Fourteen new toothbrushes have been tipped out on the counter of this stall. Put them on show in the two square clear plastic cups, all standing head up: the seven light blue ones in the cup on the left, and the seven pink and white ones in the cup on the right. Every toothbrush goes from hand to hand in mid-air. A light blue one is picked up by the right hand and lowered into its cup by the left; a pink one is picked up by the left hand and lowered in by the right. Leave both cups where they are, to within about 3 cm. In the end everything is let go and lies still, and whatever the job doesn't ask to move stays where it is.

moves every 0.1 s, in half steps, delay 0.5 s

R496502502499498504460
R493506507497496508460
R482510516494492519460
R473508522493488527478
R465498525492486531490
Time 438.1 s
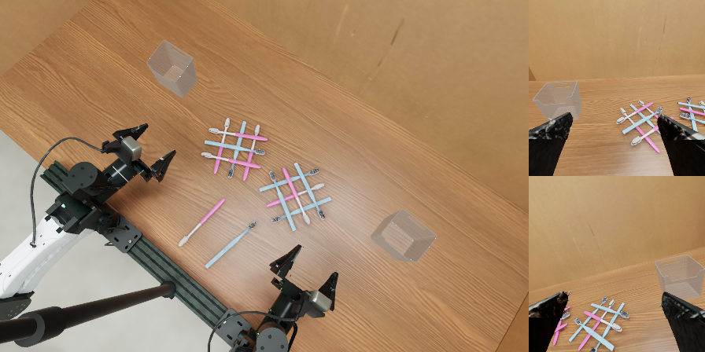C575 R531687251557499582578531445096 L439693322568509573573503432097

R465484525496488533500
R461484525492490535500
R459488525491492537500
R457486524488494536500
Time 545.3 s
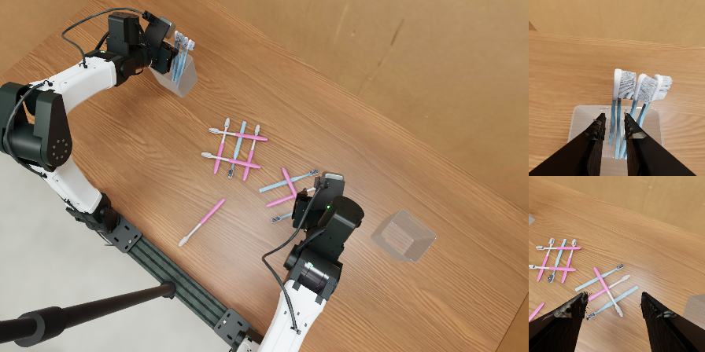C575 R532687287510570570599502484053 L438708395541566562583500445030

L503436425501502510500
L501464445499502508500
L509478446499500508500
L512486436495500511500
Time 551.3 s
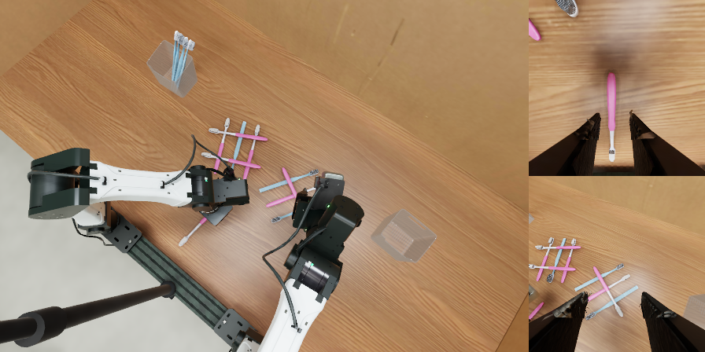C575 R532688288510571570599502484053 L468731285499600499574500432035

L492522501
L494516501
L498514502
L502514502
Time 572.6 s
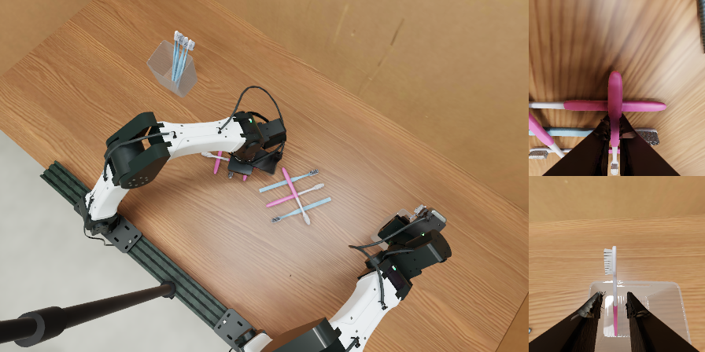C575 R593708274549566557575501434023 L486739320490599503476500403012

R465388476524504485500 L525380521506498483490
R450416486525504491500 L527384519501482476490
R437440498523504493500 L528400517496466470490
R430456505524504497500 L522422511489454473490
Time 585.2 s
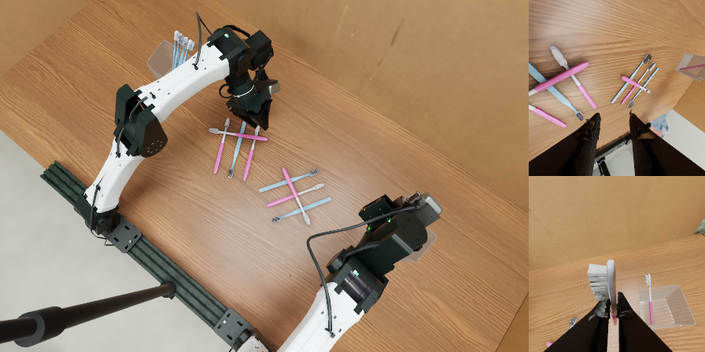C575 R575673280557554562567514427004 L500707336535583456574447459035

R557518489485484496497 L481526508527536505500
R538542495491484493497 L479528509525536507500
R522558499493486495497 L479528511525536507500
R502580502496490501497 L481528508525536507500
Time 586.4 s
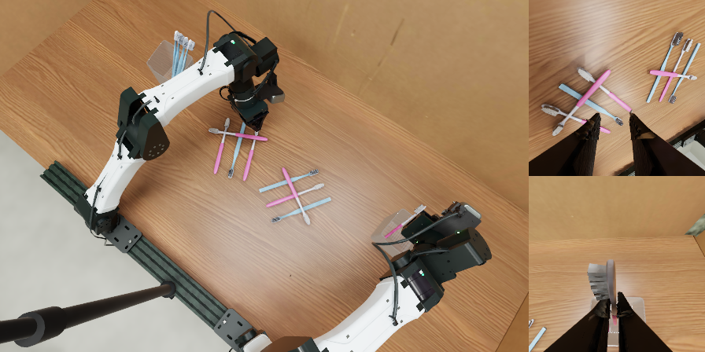C575 R597688273551566556575499434004 L496713339519594471551465421035

R478564505501498506497 L479536509526550515500
R476556503499498508497 L479534509526552517500
R478536505499498506497 L481532510526554517500
R481522507 L479536513525556519500
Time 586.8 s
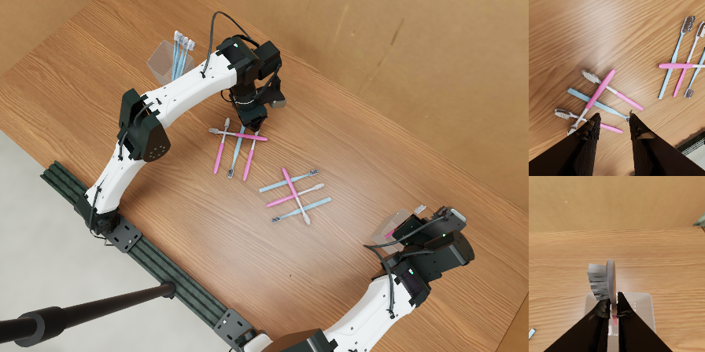C575 R597698273551566556575499434004 L495715339514596476540473412035

R484518502 L479538511525556521500
R484520500501500506497 L481544510523556523500
R484520500501500506497 L481548508519546522500
R486518500 L481546508514534518500
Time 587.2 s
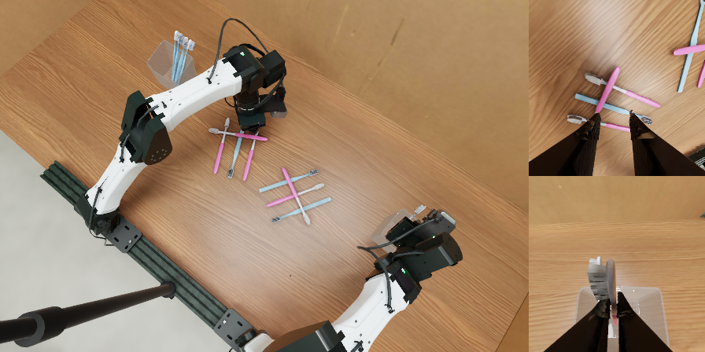C575 R596706273550567555575499434004 L494719339504599485518485403035

R486518500 L479544509510524515500
R486518502 L481540508508520513500
R486518502 L482532504506516513500
R486518500 L486532502505512511500
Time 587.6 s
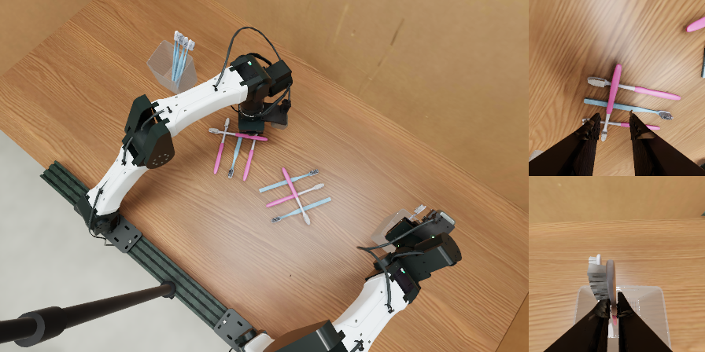C575 R596706272550567555575499434004 L493722340497600494498494400035

R486518500 L488536502503510510500
R486518500 L486536502503508510500
R486518502 L486532500503508510500
R486518502 L484526500503506510500
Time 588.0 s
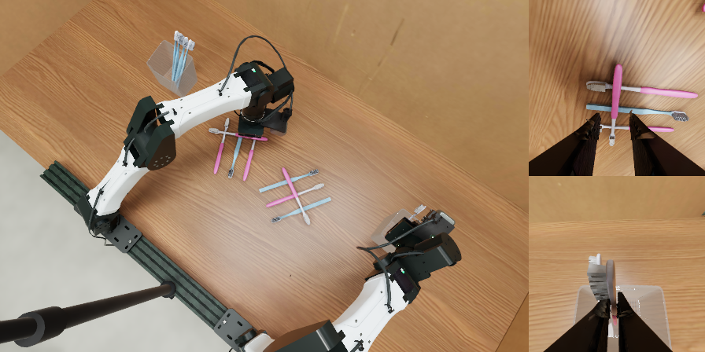C575 R596706272550567555575499434004 L493726341493600498487497401035

R488512502 L486522500503506510500
R488510502 L486520502503506508500
R488510504 L488520502503506508500
R488510504 L488520500503506508500
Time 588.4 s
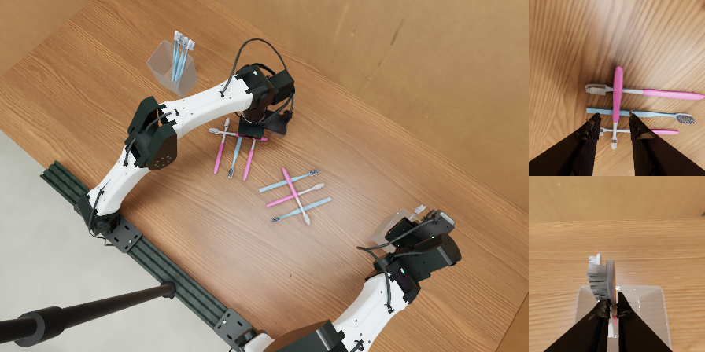C575 R596706272550567555575499434004 L493728341493600499485498401035

R490510503 L486520502503506508500
R490510503 L486520502503506508500
R490510503 L486518500503506508500
R490510503 L486518502503506508500
R490508503 L488516502503506508500
R490508503 L488516502503506508500
R492504503 L488516502503506508500
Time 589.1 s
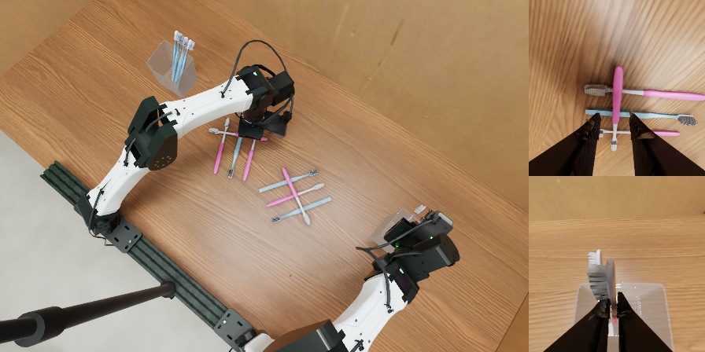C575 R596707272550567555575499434004 L493729341492600499485498401035

R493504505 L488516502503506508500
R493502505 L488516502503506508500
R493502505 L488516502503506508500
R493502505 L488516502503506508500
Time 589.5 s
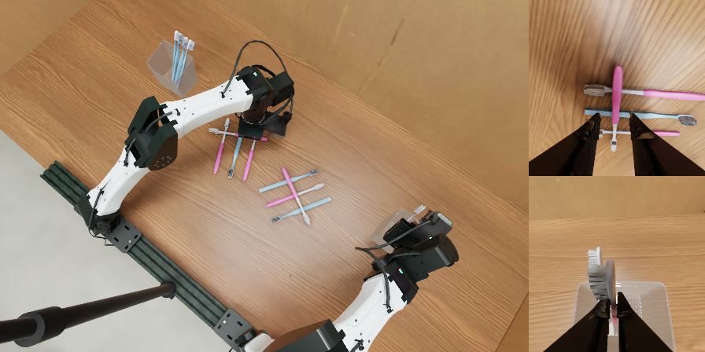C575 R595708272549567555574500433004 L492729341492600499485498401035

R495502505 L492512501503504506500
R495502505 L496506501
R495500505
R495500505
R495500505
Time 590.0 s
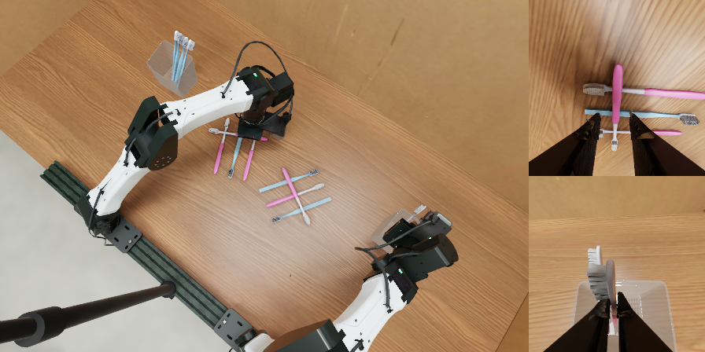C575 R595708272549568555574500433004 L491730341490599500484498401035

R495500505
R495500505
R495500505
R497500504
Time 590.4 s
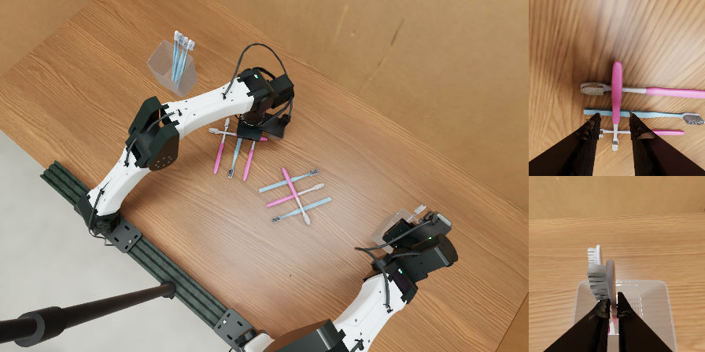C575 R595708272549568555574500433004 L491731341489599500483498401035

hold
hold
hold
hold
L502506498
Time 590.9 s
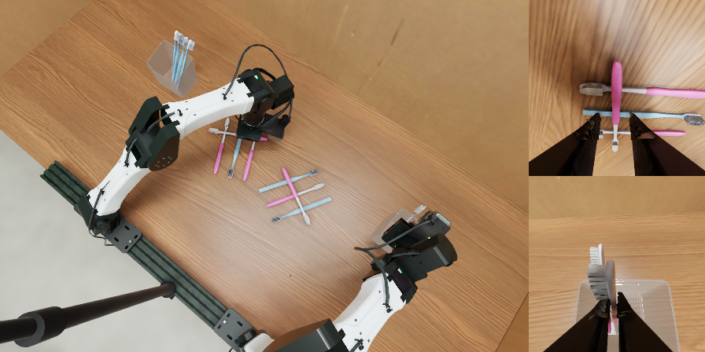C575 R595709272549568555575501433004 L491731341488599500483498402035

L501514494
L499522492
L497524492
L499518496
L500510498
L500510500500500500500
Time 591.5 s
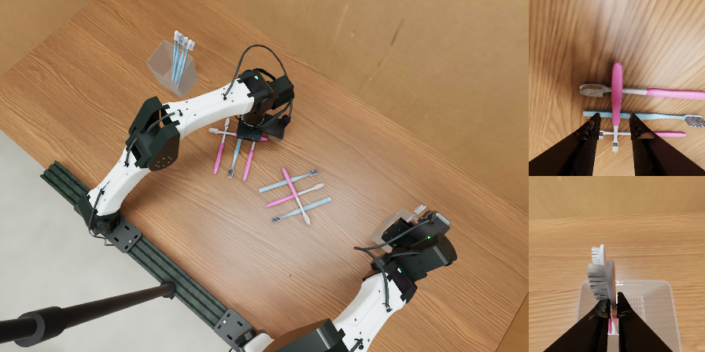C575 R594708272548568555575501434004 L491732341489599501483499402035

L500514498
L500516498
L498514498
L498514498
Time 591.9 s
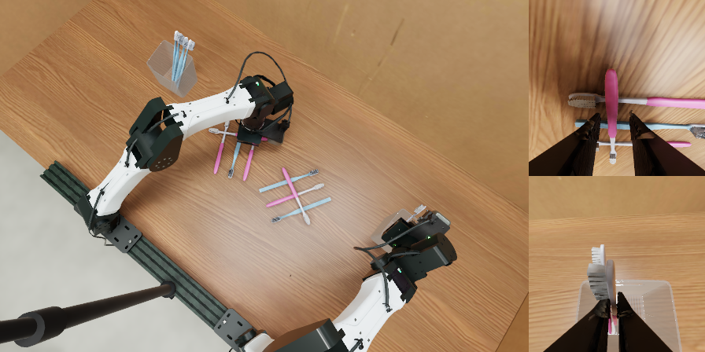C575 R594708272548568555575501434004 L491736340488599501482499402035

L498514500
L498512498
L498510498
L498508498
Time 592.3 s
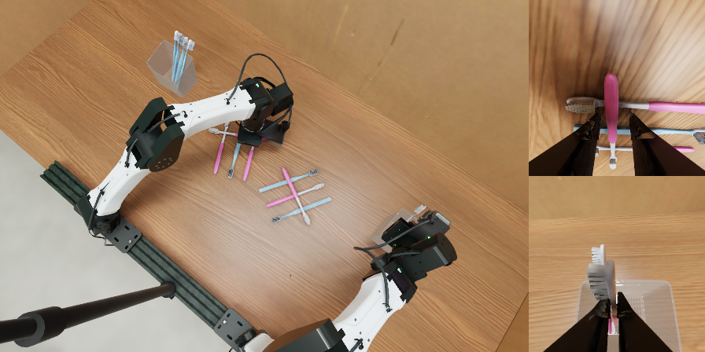C575 R594708272548568555575501434004 L491738339489599501482499402035

L498508500
L498508500
L498508500
L498508500
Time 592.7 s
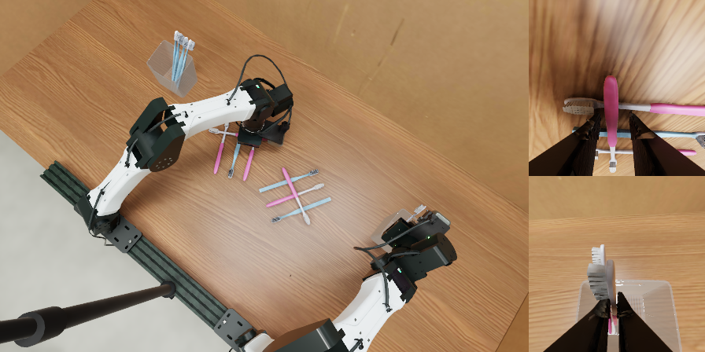C575 R594708272548568555575501434004 L491738340489599501482499402035

L498508500
R500500500500500500521 L498506500498500500465
R500500500500500500521 L498506500498500500465
R500500500500500500514 L498506498498500500489
R500502500 L498504498498500500490
R495492495 L498504498498500500490
R491482489 L498504498498500500490
R479450476504500499500 L506474503501500496490
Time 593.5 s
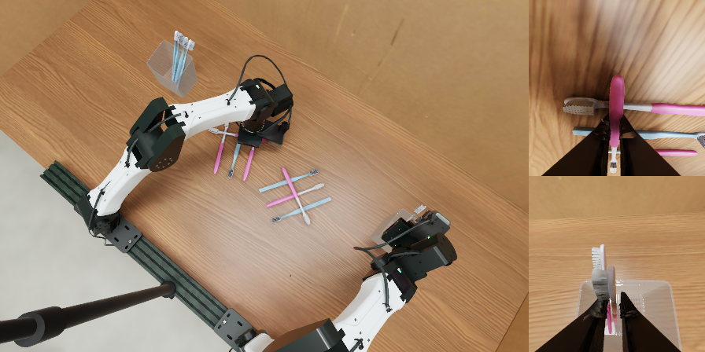C575 R594708272549568555575501434017 L491739340489599502481500402012

R467416464509502495500 L513444506503500494490
R461392467521504491500 L515410508505500489490
R456394471527508490500 L522380511508500485490
R443430481528510498500 L516384518507482479490
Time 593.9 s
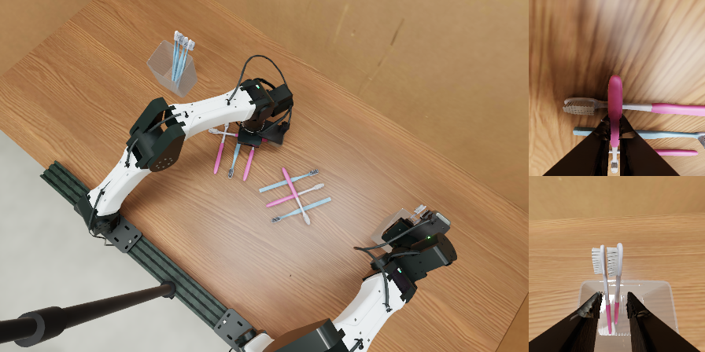C575 R594709272548568555575501434024 L491739340489599502481500402011

R433456492529510504500 L513390527507466475490
R428472501527512507530 L511406521503452473490
R425480510529512508530 L508420515500442472490
R429484511529514508514 L507422511496438472490
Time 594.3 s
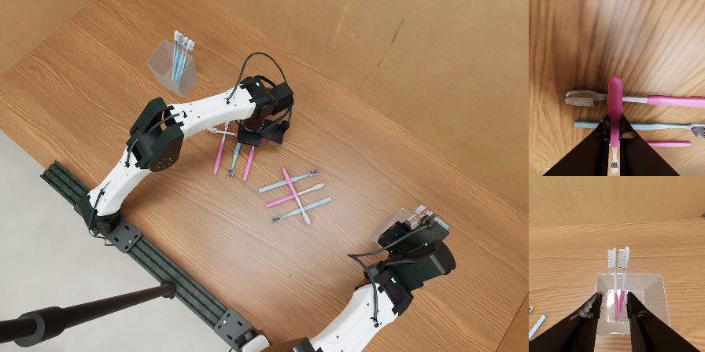C575 R587696269550562560575504434024 L490734339487599500481498402011

R433488509528516511500 L507422505494438472490
R435492508528518511500 L508424503492438473490
R439492508527520509500 L508424501490440473490
R440494506528520511500 L508424501489440475490
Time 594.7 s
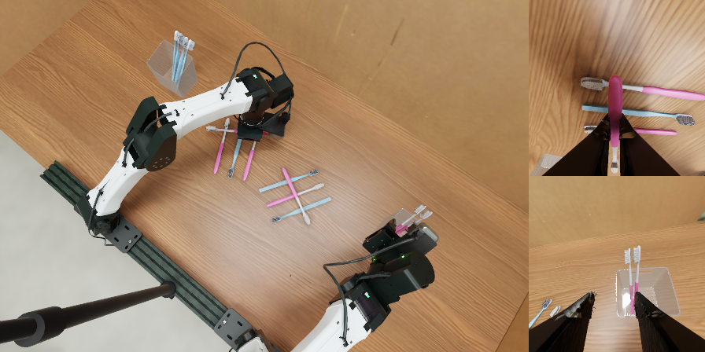C575 R576691270551554567573514433053 L491728340492600499496499400012

R442496503528522511500 L510424501489440475490
R444494503528522511500 L510424501489440475490
R446494503528522511500 L510422499487440475490
R448494501528524511500 L512422498485440478490
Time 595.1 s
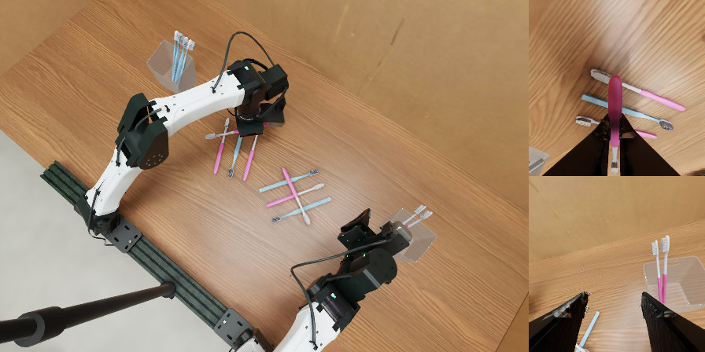C575 R563690274551545573570527434054 L491724340500600495522495403012

R450496500528526511500 L512422498485440478490
R452502500526526511500 L512422498483442478490
R454508500524528511500 L512420498483442478490
R456516500522528511500 L512418498483442478490
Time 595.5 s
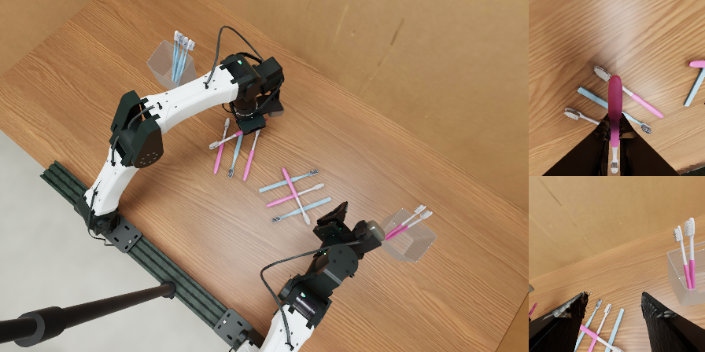C575 R550690278552536577566540437054 L492720340508599490546487412012

R458522499520528512500 L512420498481442478490
R460522499518530512500 L512422496479442480490
R459516497519530510500 L512424496477442481490
R462502499523530509500 L513424494475444481490
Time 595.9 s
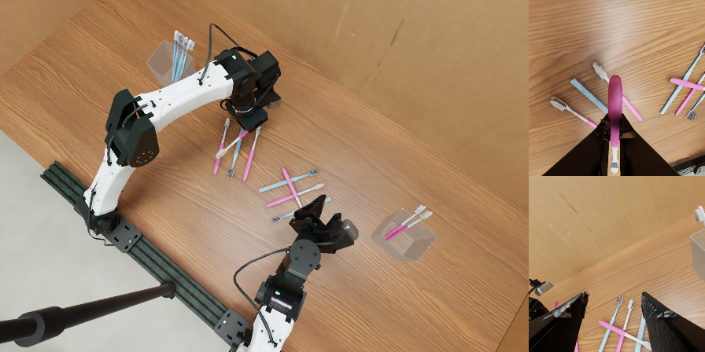C575 R537691283553528580561552441054 L494716339516598485566478428012

R462500499523530507500 L515422492476446483490
R460496501525530507500 L518422486474448483490
R458492503527530509500 L524422479474450483490
R458492503525532509500 L522418481472450483490
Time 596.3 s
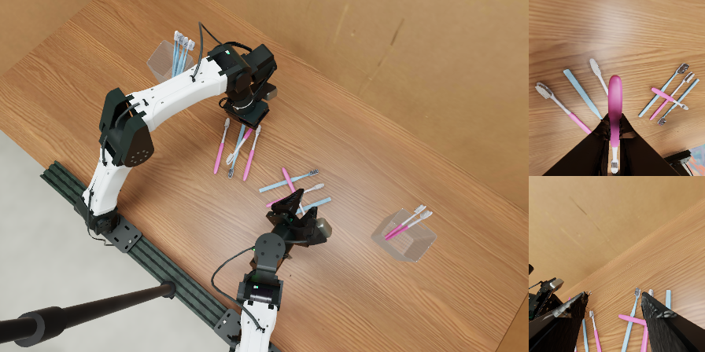C575 R524692287555521580555563445054 L496712338525595481581469450012

R459486507527532509500 L518418482470450484490
R457482510529530508500 L518420484470450486490
R457484510529530506500 L516422486468450486490
R460488517525528505500 L514436484465450492490
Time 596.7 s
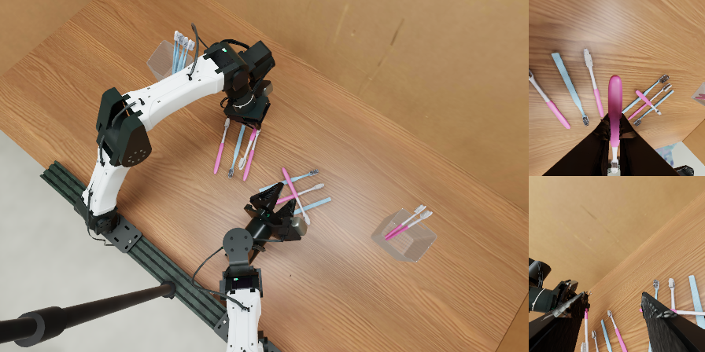C575 R513693290559513579549572451054 L499709336532592476589462475012

R463492527520528501500 L510452483461452497490
R491490541520526501500 L517452488465458496490
R515492555516524500500 L524450495471464494490
R538494560510520499500 L526446497481474492490
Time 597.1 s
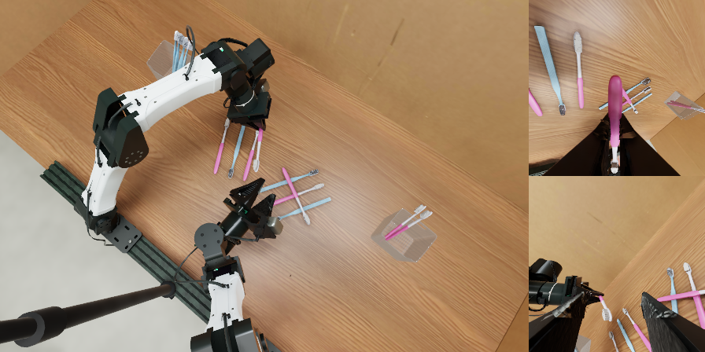C575 R501692293565504576542581460054 L502705334540587472591458501012

R552494560508516499500 L526442499491482493490
R558490563504512499500 L520452501495488493490
R553488564 L512466500495492495490
R544488559 L507474495496496497490
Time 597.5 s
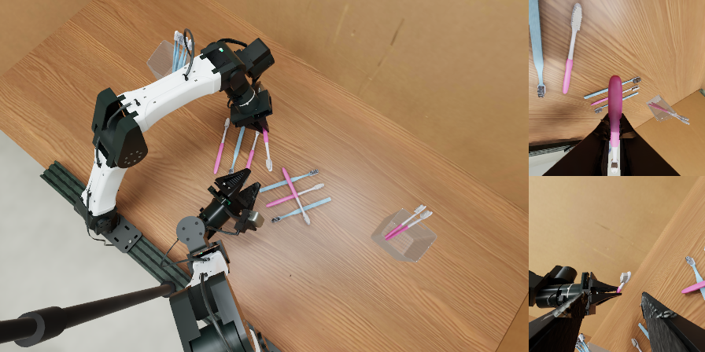C575 R496691300570496571536588470054 L503704332544584467590462523012

R535490552 L507474495496496497490
R530492545 L508472497497496494490
R527492539 L508472497497498494490
R524494533 L508472497497498494490
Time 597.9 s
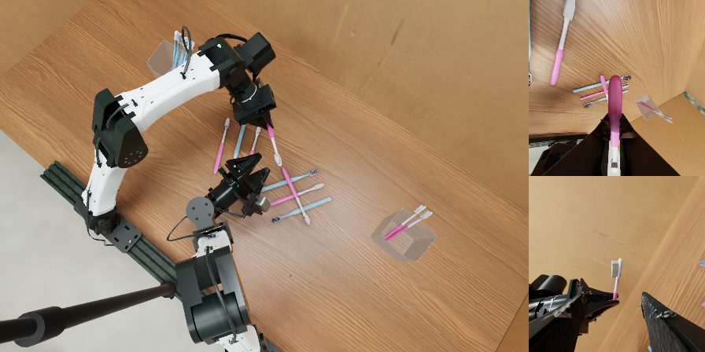C575 R503691309576494565533590470054 L506700333548582468587462532012

R519494524 L508472497497498494490
R517496520 L508478497497500492490
R519494520 L507484495497502492490
R521496520 L505486493497504492490
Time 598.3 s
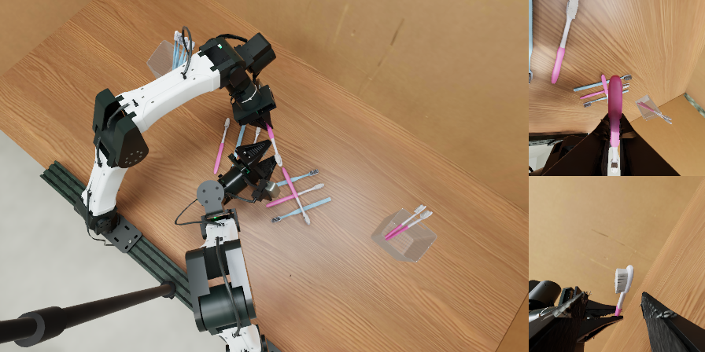C575 R508690317576494565533590470054 L506700332547582468587463533012

R518496516 L505488495497502494490
R514496512 L505488495497502494490
R511500507 L505488495497502494490
R510506501498504498500 L505488495497502494490
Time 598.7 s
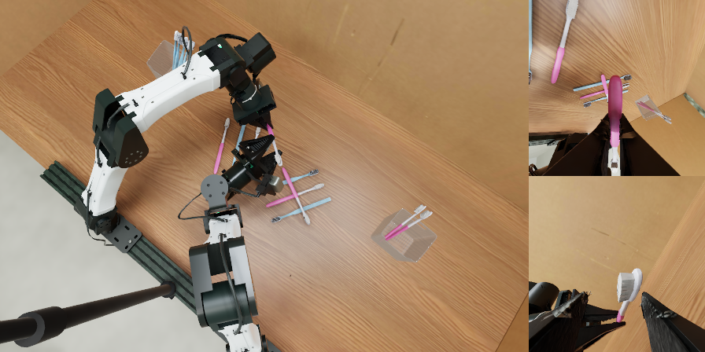C575 R510690319575494566533590471054 L506700332547582467587463533012

R510508499 L505486495497502494490
R510506499 L503486496
R510506499496504499500 L503486496
R510506499494504499500 L505486495
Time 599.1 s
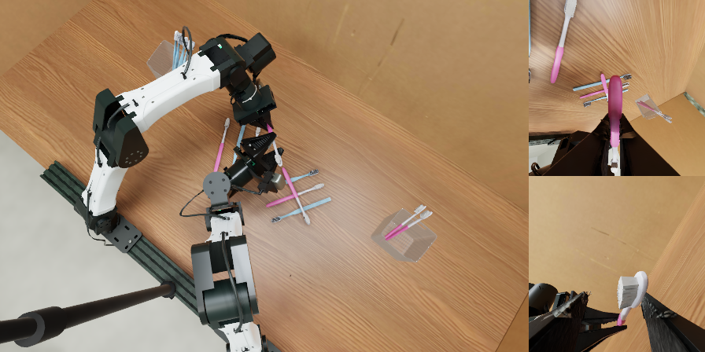C575 R510690320575493566533590471054 L506700332548582467587462532012

R510506499494504499500 L503486496
R512504498 L503486496
R512502498 L503486496
R510502499 L503486496
R510502499 L503486496
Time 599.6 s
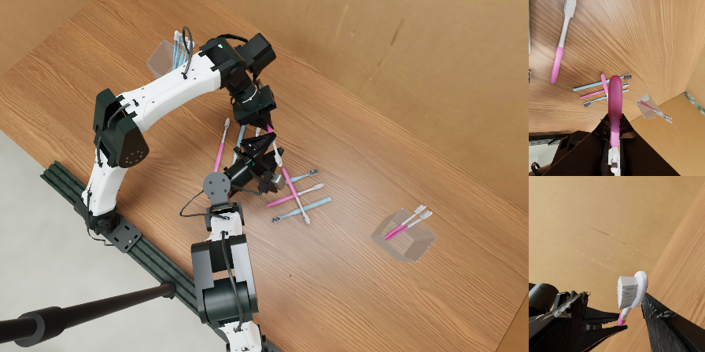C575 R510690320575493566533590471054 L506700332548581467587462532012

R510502499 L504486498
R510502499 L502488498
R510502499 L502490500
R510500499 L502490502
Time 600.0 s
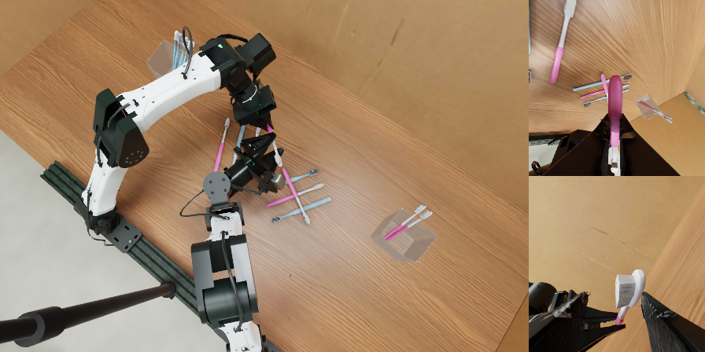C575 R510691320575494566533590470054 L506700332548581467587462532012

R510498499 L500490502
R508498499 L500490502
R506498499 L500490502
R506498499 L500490502
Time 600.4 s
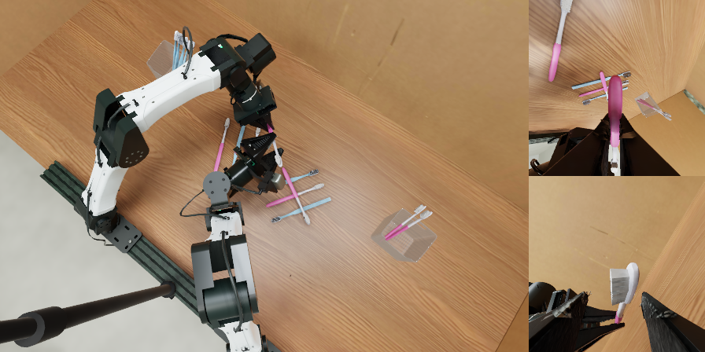C575 R510691320575494566533589470054 L506700331548580465587462532012

R506498499 L500490502
R506498499 L500490502
R506498499 L500492502
R504498499 L500492502
L500492502
L502492502
L502492502
R500498500500500500460 L500492502
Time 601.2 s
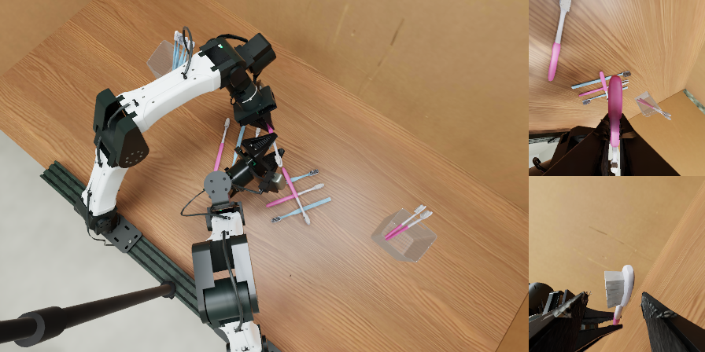C575 R511691320576495565533589469054 L507700331549580465587462532012

R500498500502500500460 L500492502
R502498502502500500467 L500492502
R502498502500500500485 L500492502
R499498504 L501494504
R499498504 L499496504
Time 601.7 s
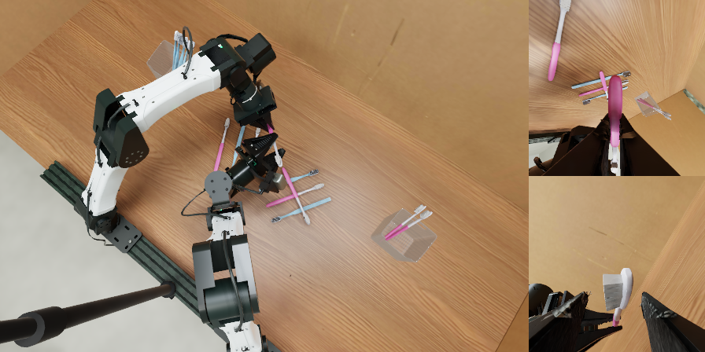C575 R511691320576495565533589469033 L507700331549580465587462532012

R499498504 L499496504
R501498504 L499496504
R501498504 L499494504504498501525
R501496504 L499494504504498501525
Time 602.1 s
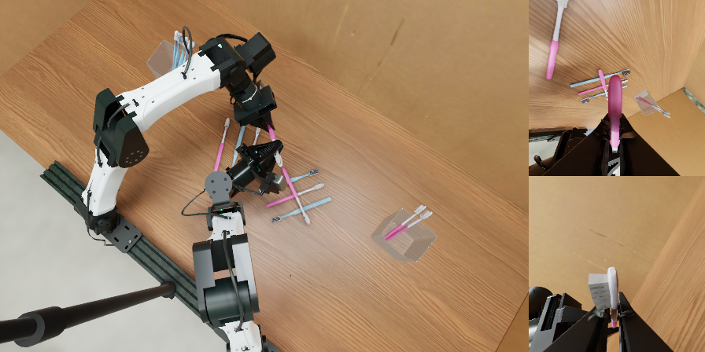C575 R512691320577494564532590470005 L507699331549579464586461533011

R501494504 L493486511504500499517
R496492502 L488478516
R503484492 L485468522507508493500
R510476481 L479468529511516489500
R523464457494494497496 L485478522512526484500
R532452437485490496496 L495492509514532482500
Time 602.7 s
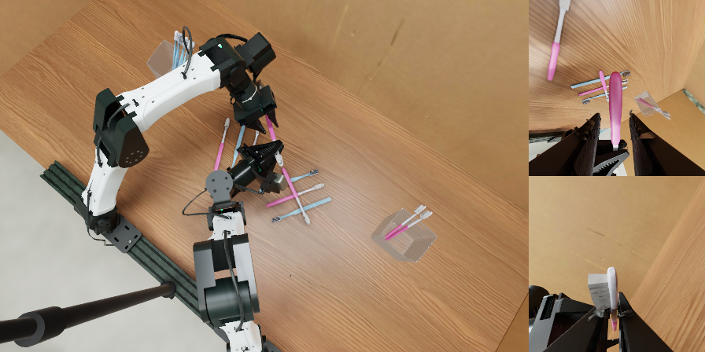C575 R512692320576495564533589468005 L507699331549580465586461532035

R529448444488490498496 L504504498510530485500
R534448449487486496496 L507514489508530485500
R540460451479484495496 L510518485508532485500
R542468452477484493496 L510520483508530487500
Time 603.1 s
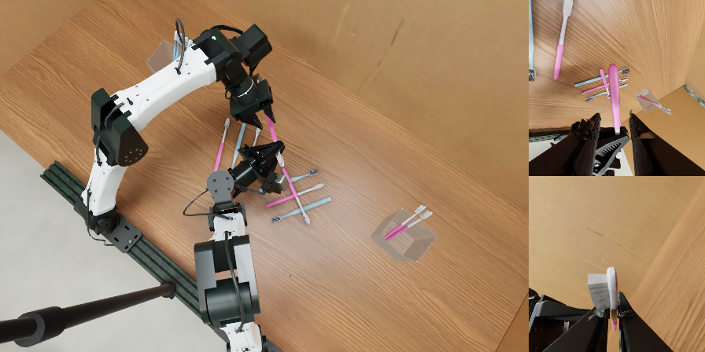C575 R514692318576497565534587464004 L504693334550580466587457525035

R543462460479482493496 L512526480508532487500
R548468464475478493496 L513532476508534487500
R544476468477478495496 L513532472504532487500
R547474472479478495496 L512536470504534487500
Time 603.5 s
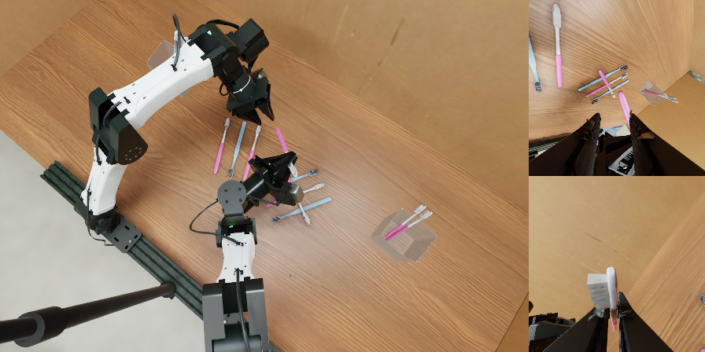C575 R521686309574503567536582456004 L504692334551578464586450510035

R549478476475476493496 L512536470506534487500
R548478480477478493496 L513536472507532489500
R547462486481476490496 L513536472507534489500
R551448489483474490496 L513536472506534487500
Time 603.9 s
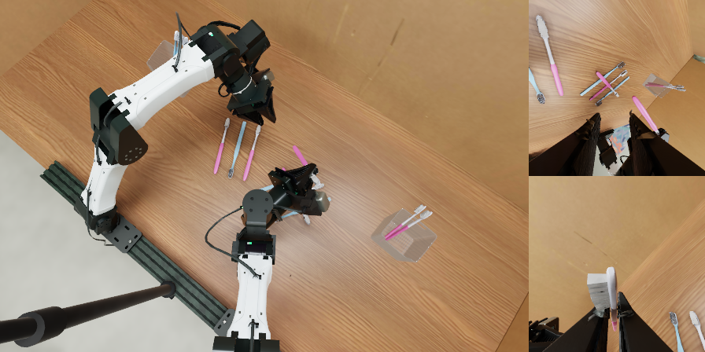C575 R532682301571513569541572444004 L505692332551577463582443494035

R549444492485476490496 L511534474504532487500
R549442492484474488496 L511532472506532487500
R553444491482472486496 L513532472506534487500
R551444491484474486496 L513534472506532487500
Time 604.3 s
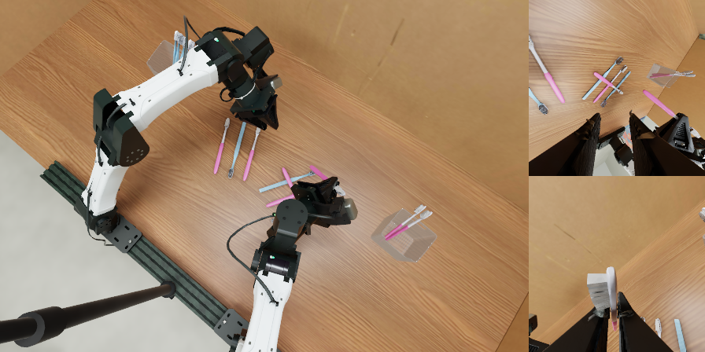C575 R544683294566528569545559433004 L507694329551576459574437476035

R554446493482474486496 L513534472506534487500
R556454493478474487496 L513530472506534487500
R556464493478476487496 L513530472506532487500
R558464493478476487496 L515526474506534485500
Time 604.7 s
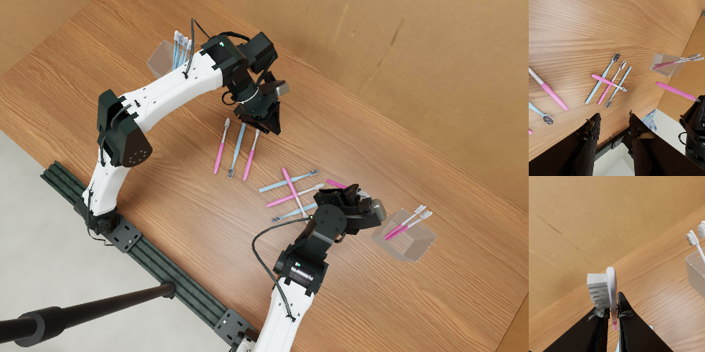C575 R555681289562538569550550429004 L508696327550575457566435463035

R563464492476476487496 L515520474508534483500
R561464492478478485496 L515520476508532485500
R565464492478476485496 L515518474508534485500
R567466489474476485496 L517518474510534483500
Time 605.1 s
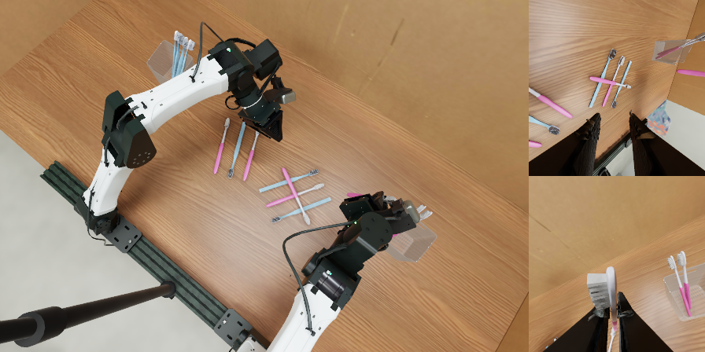C575 R566676284557546568556538427004 L510699324547575453555433449035

R567466489478478485496 L515516476508532483500
R567480489476478483496 L515518476508534483500
R571494487474476483496 L517520476510534483500
R565502488476478485496 L515520476508532483500
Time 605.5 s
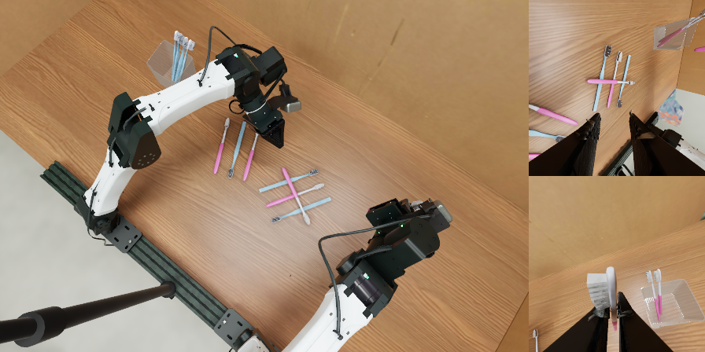C575 R578674279552557564563524426004 L511702321544574450540434437035

R550526494484482486496 L515518476508532485500
R532548500490486487496 L515516476508532485500
R522562501495490491496 L515518478508532483500
R504594499494492499496 L513520476508532483500
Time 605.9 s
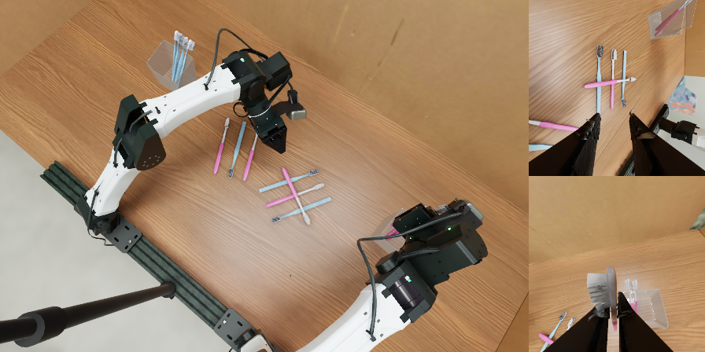C575 R589672275550564559569513429004 L513703319543574448526435428035

R496608501497496504496 L513520476508532485500
R488610504497496506496 L513518476508532485500
R486606504499498506496 L517522476512536482500
R486606504 L517526474514540480500
